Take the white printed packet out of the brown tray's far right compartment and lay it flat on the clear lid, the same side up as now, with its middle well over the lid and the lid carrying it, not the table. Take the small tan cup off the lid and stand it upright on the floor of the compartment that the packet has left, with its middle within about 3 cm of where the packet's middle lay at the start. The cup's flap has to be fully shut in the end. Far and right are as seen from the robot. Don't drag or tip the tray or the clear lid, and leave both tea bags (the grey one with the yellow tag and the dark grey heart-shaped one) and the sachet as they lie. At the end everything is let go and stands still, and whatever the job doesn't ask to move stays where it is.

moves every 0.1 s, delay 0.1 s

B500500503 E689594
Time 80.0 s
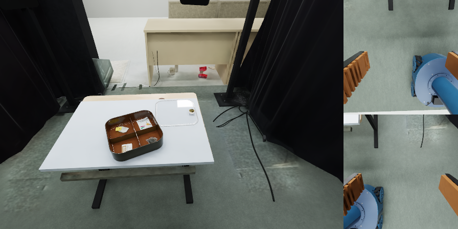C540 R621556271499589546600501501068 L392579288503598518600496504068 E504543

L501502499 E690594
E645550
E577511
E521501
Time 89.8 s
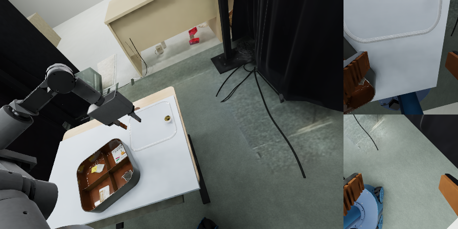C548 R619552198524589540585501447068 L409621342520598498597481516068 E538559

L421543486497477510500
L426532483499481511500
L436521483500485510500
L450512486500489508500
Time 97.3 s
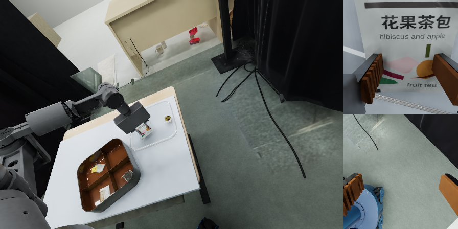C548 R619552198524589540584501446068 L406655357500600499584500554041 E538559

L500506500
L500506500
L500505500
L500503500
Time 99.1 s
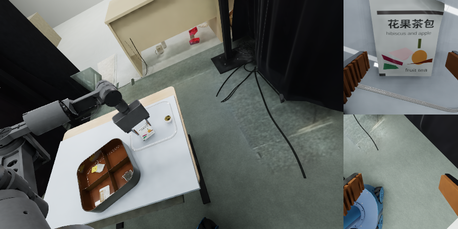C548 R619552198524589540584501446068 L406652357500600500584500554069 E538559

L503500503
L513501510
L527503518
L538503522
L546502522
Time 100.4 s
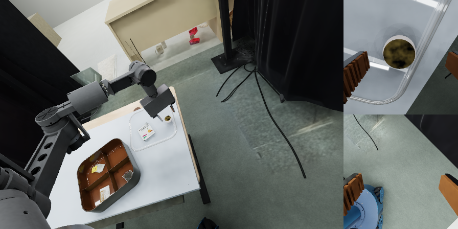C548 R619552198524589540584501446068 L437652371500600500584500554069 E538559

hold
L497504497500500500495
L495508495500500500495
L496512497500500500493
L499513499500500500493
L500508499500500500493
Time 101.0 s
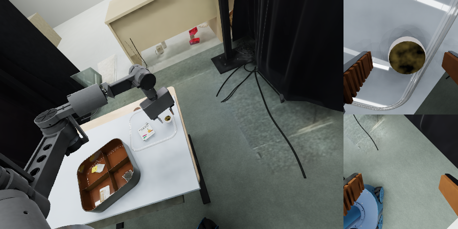C548 R619552198524589540584501446068 L436656370500600499584500554061 E538559

L500505500500500500493
L500505500
L500504500
L500503500
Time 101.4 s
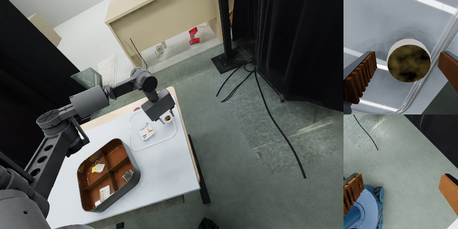C548 R619552198524589540584501446068 L436658369500600499584500554055 E538559

L500502500500500500495
L500500500500500500495
L500500500501500500493
L500500500501500500493
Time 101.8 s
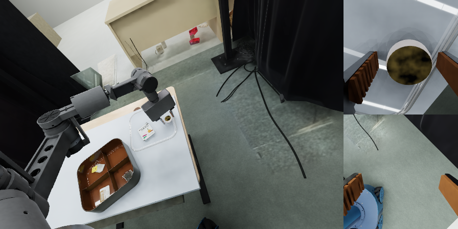C548 R619552198524589540584501446068 L436659370500600500584500554050 E538559

L500500500500500500493
L500500501500500500493
L500500500500500500493
L500500500500500500493
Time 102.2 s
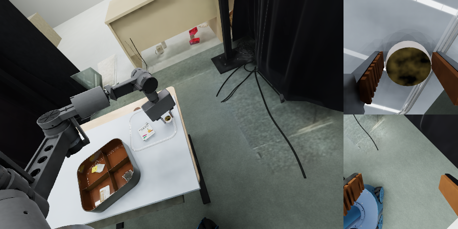C548 R619552198524589540584501446068 L436659370500600500584500554041 E538559

L500500500500500500493
L500500500500500500493
L500500500500500500493
L500500500500500500495
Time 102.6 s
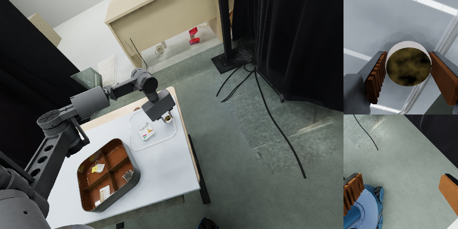C548 R619552198524589540584501446068 L436659370500600500584500554036 E538559

L500500500500500500495
L500493500500500500507
L500486500
L500482500
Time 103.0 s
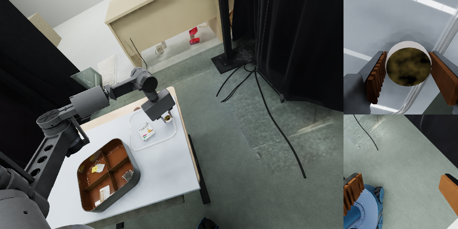C548 R619552198524589540584501446068 L436657370500600500584500554036 E538559

L500480500
L500483500
L499488501
L500494500
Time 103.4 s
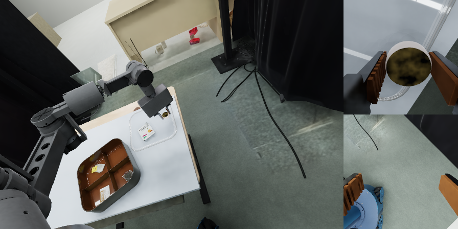C548 R619552198524589540584501446068 L436650370500600500584500554036 E538559

hold
hold
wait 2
L497500500
L488499500
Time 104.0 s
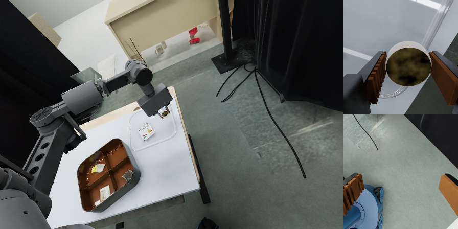C548 R619552198524589540584501446068 L435649370500600500584500554036 E538559

L476498499
L464497496
L456496494
L449494490
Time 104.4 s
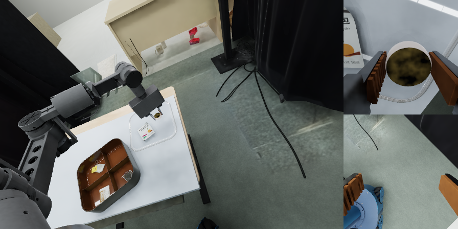C548 R619552198524589540584501446068 L424648369500600500584500554036 E538559

L445493485
L442492480
L443490476
L446489472
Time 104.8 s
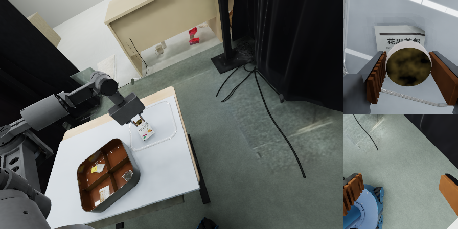C548 R619552198524589540584501446068 L401645361500600500584500554036 E538559

L450489468
L455488466
L461489466
L469490467
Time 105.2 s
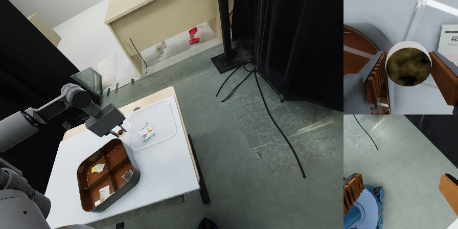C548 R619552198524589540584501447068 L381640348500600500584500554036 E538559

L476491470
L482493475
L487495482
L493497490
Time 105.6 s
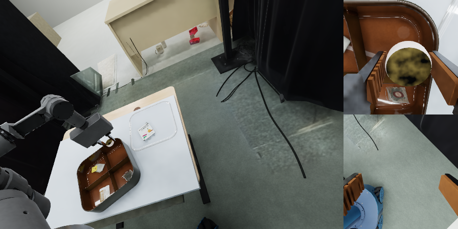C548 R619552198524589540584501447068 L372637336500600500584500554036 E538559

L497498496
hold
hold
hold
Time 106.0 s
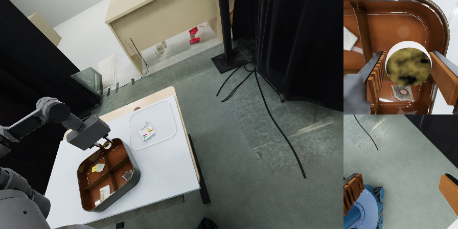C548 R619552198524589540584501447068 L371636334500600500584500555036 E538559

hold
L500506500
L500512500
L500514500
L500515500
L500515500
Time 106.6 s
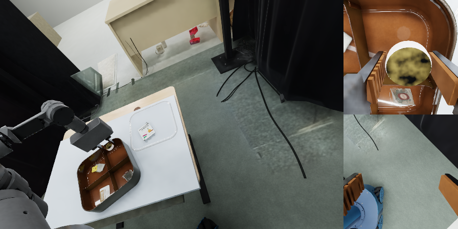C548 R619552198524589540584501447068 L371641334500600500584500554036 E538559

L499514500
L499514499
L500509499
L500510500
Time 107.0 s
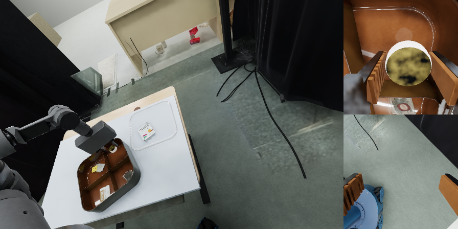C548 R619552198524589540584501447068 L371646334500600500584500554036 E538559

L500513500
L500514500
L500514500
L499514500
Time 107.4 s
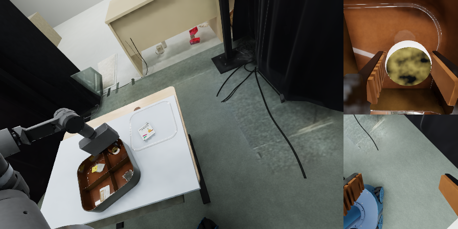C548 R619552198524589540584501447068 L371652334500600500584500554036 E538559

L499514500
L500514500
L500510499
L500506499
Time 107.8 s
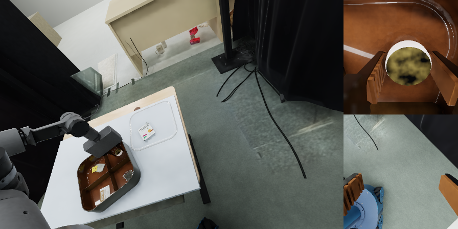C548 R619552198524589540584501447068 L371657334500600500584500554036 E538559

L500506500
L500504500
L500503500
L499501501500500500514
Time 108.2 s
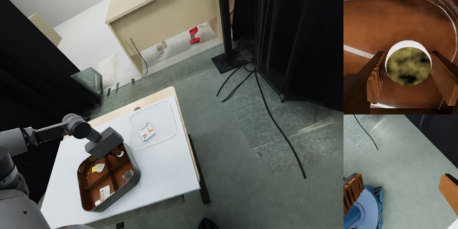C548 R619552198524589540584501447068 L371659334500600500584500554036 E538559

L500500500500500500514
L500500500500499500504
hold
hold
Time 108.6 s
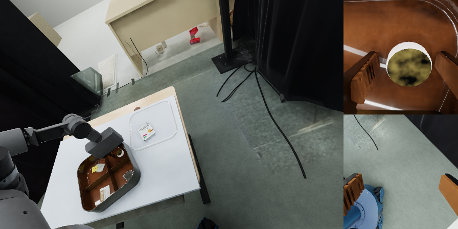C548 R619552198524589540584501447068 L371660334500600500584500554049 E538559

hold
L500491500
L500482500
L500471500
L500463500
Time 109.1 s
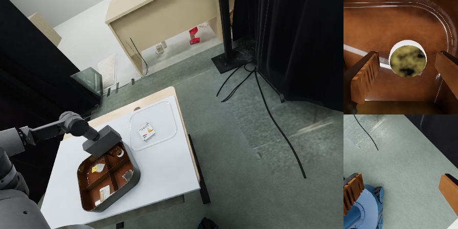C548 R619552198524589540584501447068 L371654334500600500584500555049 E538559

L499459501
L499457501
L500460501500500500519
L501464501500500500519
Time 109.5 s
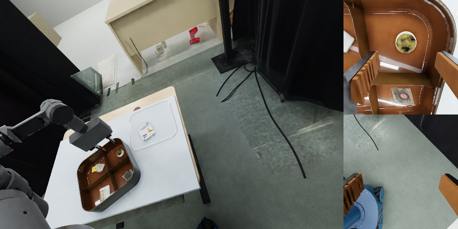C548 R619552198524589540584501447068 L371637334500600500584500555056 E538559

L501474500501500499505
L500484500
L500493500
L500498501
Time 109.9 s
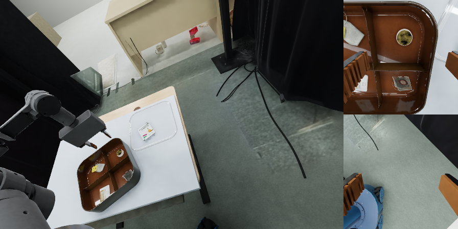C548 R619552198524589540585501447068 L371628334501600500584499555069 E538559

hold
hold
hold
hold
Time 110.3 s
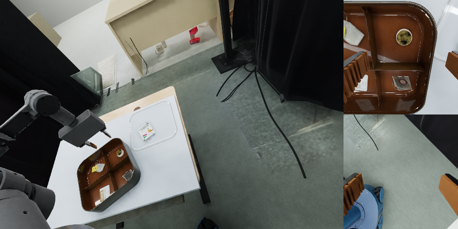C548 R619552198524589540584501447068 L371627334501600500584499555069 E538559

hold
hold
hold
hold
